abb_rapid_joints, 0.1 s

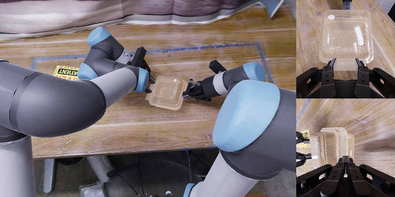R joints -205 -79 134 -142 -50 -4, 485 -147 78, 23 61 -76, -28 -71 -65, 1. L joints -203 -59 104 -136 -129 88, 543 -7 72, -24 -59 -77, -93 36 1, 38. Camera -18 32 965, 49 -3 -87, -7 -100 -1
T_ROB_R: MoveAbsJ [-204.6,-78.8,133.6,-142.1,-49.8,-3.8], vmax, fine, tool0;
T_ROB_R: g_MoveTo 1.4;
T_ROB_L: MoveAbsJ [-203.3,-58.8,103.9,-136.3,-129.5,87.7], vmax, fine, tool0;
T_ROB_L: g_MoveTo 38.0;

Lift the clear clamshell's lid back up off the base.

T_ROB_R: MoveAbsJ [-196.5,-83.3,127.6,-136.7,-63.1,5.9], vmax, fine, tool0;
T_ROB_R: g_MoveTo 0.5;
T_ROB_L: MoveAbsJ [-202.7,-59.3,103.6,-135.3,-129.9,88.4], vmax, fine, tool0;
T_ROB_L: g_MoveTo 38.1;
